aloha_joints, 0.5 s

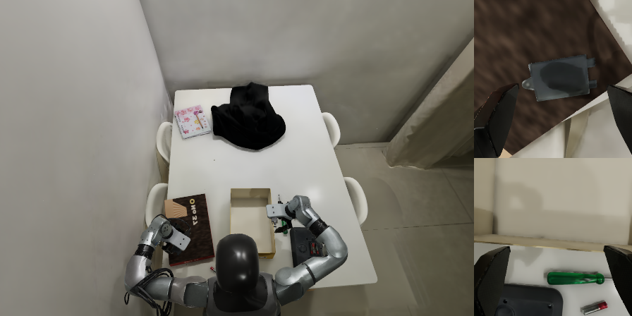R joints -74 -79 52 -9 32 28 78, 260 -151 135, -6 44 -90, 100 3 -5, 75. L joints -37 93 -33 -2 -9 -20 -82, 206 249 77, -11 -18 -98, -85 52 0, 73. Camera -94 23 1164, 54 -3 -84, -4 -100 1
[-0.654, 1.617, -0.570, -0.044, -0.154, -0.353, -1.435, 0.89, -1.286, -1.384, 0.907, -0.149, 0.561, 0.485, 1.360, 0.91]

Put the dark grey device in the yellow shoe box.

[-0.650, 1.629, -0.574, -0.053, -0.174, -0.347, -1.429, 0.91, -1.201, -1.473, 0.936, 0.026, 0.482, 0.241, 1.467, 0.91]
